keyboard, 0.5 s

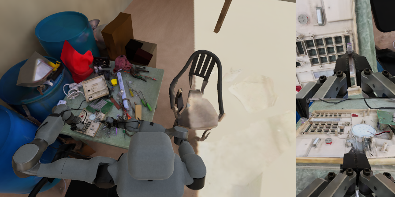R -405 1176 521, -90 34 25, 27 0 96, 0. L -544 1168 449, 0 100 0, -35 0 -94, 5. Camera 1207, -1 85 53, 100 1 0

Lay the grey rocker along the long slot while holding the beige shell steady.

R> a2 f12 w1 L> d1 f8 x5
